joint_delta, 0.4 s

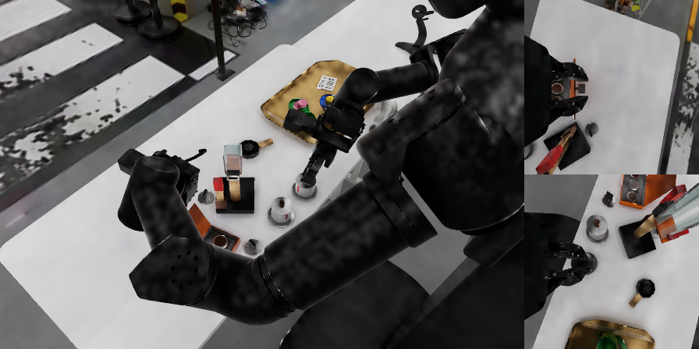R joints -25 -32 56 -106 -98 50 -70, 311 -59 74, 24 9 -97, 32 -95 -1, 14. L joints -43 46 -50 -79 112 49 58, 484 300 105, 24 5 -97, 20 -98 -1, 37. Camera 5 535 918, 38 -48 -79, -78 -62 0

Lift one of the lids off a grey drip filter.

R491496513500495491501486 L496500504500499498499502
